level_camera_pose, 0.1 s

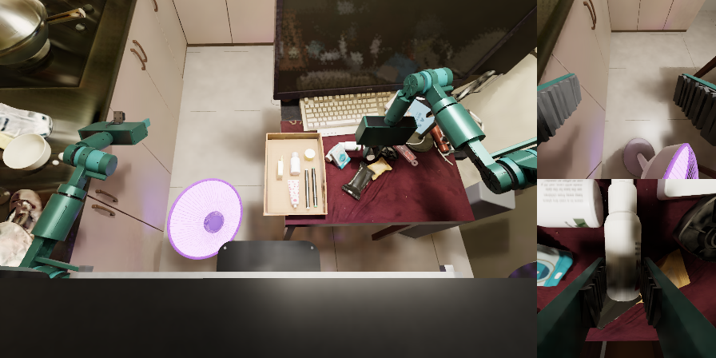R 352 790 414, -1 99 -12, 100 1 -1, 28. L -454 729 500, 1 65 76, 100 -1 -1, 80. Base. Camera 842, 0 93 37, 100 0 0
R588698354499599488600501499028 L386682375501565576600499499080 B500500500

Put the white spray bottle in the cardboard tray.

R587696349499599488600501499022 L387682375501565576600499499080
